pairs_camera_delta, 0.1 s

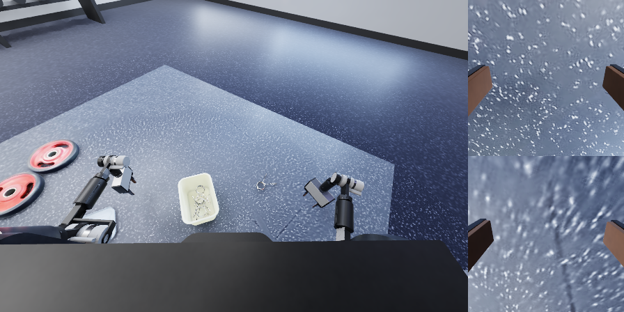R 462 273 976, -3 58 81, 48 72 -50, 74. L -626 197 989, -3 59 81, -19 -80 57, 74. Base. Camera 1028, 3 -58 -81

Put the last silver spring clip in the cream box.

R: position x=+0 y=+0 z=+0 rotation rx=+0.0 ry=+0.0 rz=-0.1 | L: position x=+0 y=+0 z=+0 rotation rx=+0.0 ry=+0.0 rz=+0.1 | base forward=+3 left=+9 turn_left=+1.1
